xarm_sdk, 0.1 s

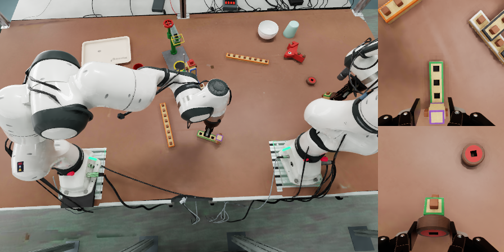R 257 -751 98, 10 12 -99, 66 -75 -3, 51. L 110 -98 107, 0 0 -100, 92 -39 0, 44. Camera -257 11 1030, 39 -1 -92, -5 -100 -1
right.set_servo_cartesian([257.4, -751.4, 98.1, -178.5, -8.6, 40.8])
right.set_gripper_position(484)
left.set_servo_cartesian([109.8, -97.6, 106.5, 180.0, -0.3, 66.8])
left.set_gripper_position(421)

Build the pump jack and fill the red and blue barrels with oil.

right.set_servo_cartesian([292.8, -748.5, 104.0, -179.5, 4.0, 39.9])
right.set_gripper_position(98)
left.set_servo_cartesian([109.9, -97.6, 106.6, 179.9, -0.3, 66.8])
left.set_gripper_position(419)
